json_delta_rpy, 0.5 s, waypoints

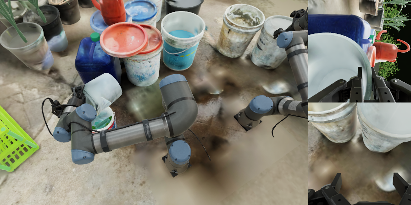R 240 -590 436, 37 -30 -88, -65 -76 -2, 87. L 488 616 442, 84 -46 -28, 28 -6 96, 15. Camera -205 583 1249, 46 -26 -85, -50 -87 0

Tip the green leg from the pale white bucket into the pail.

{"right": {"position": {"x": 0.1, "y": 0.0, "z": 0.1}}, "left": {"position": {"x": 5.6, "y": -13.4, "z": 14.4}, "rotation": {"roll": 5.0, "pitch": 1.8, "yaw": -11.3}, "grip": 0.00}}
